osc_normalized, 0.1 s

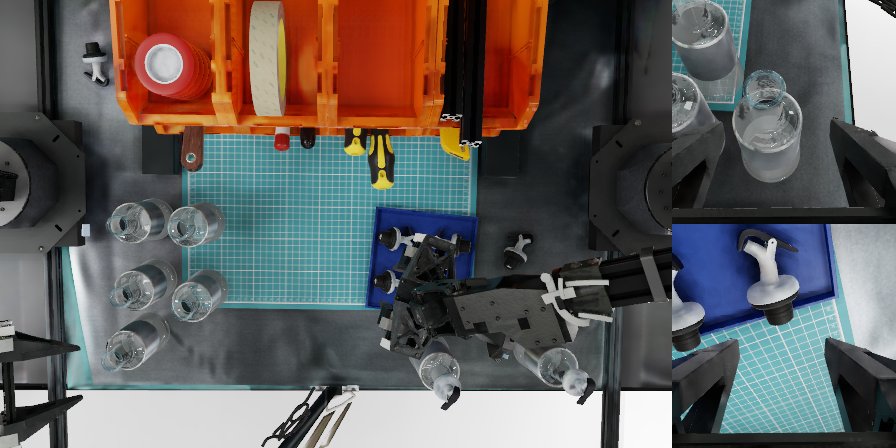R -143 -82 86, -8 24 -97, -94 31 15, 46. L -237 331 176, 2 -83 -55, -100 -3 1, 56. Camera -1 4 866, -7 0 -100, 1 -100 0

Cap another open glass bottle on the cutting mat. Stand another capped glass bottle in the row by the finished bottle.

[-0.001, 0.003, -0.005, -0.021, -0.026, 0.044, -0.66, 0.004, 0.020, -0.021, -0.006, 0.003, -0.006, -0.99]
